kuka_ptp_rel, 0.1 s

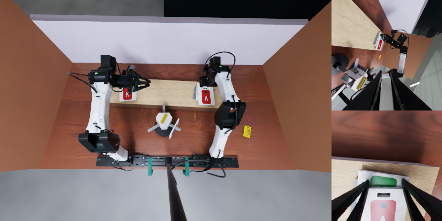R joints 1 130 119 -63 1 -3, 507 -253 107, 26 -1 -97, 5 -100 3, 69. L joints 6 101 106 -73 64 -36, 373 122 335, 22 -89 -41, 30 -33 89, 16. Camera 23 32 896, 34 -1 -94, 1 -100 1

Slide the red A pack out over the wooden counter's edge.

R: PTP_REL {A1 0.03, A2 -0.41, A3 -0.47, A4 -0.04, A5 -0.35, A6 -1.25}
R: GRIP(70.4)
L: GRIP(15.7)
